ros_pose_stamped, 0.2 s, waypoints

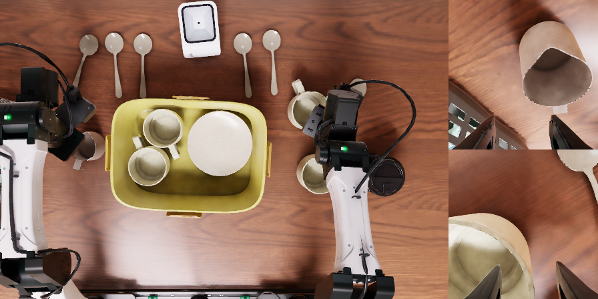R 469 -302 63, 29 -13 -95, -42 -91 0, 38. L 415 288 121, -20 14 -97, -59 -81 1, 38. Camera 458 -52 1018, -7 -1 -100, 1 -100 1
right_pose: {position: {x: 0.4685, y: -0.3019, z: 0.0628}, orientation: {x: 0.964, y: -0.213, z: 0.157, w: 0.034}}
right_gripper: {position: 0.0376}
left_pose: {position: {x: 0.4145, y: 0.2885, z: 0.1214}, orientation: {x: -0.944, y: 0.306, z: 0.116, w: 0.035}}
left_gripper: {position: 0.0375}

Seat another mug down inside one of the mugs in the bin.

right_pose: {position: {x: 0.4688, y: -0.3021, z: 0.0627}, orientation: {x: 0.964, y: -0.212, z: 0.157, w: 0.034}}
right_gripper: {position: 0.0385}
left_pose: {position: {x: 0.4145, y: 0.2885, z: 0.1215}, orientation: {x: -0.944, y: 0.306, z: 0.116, w: 0.035}}
left_gripper: {position: 0.0372}
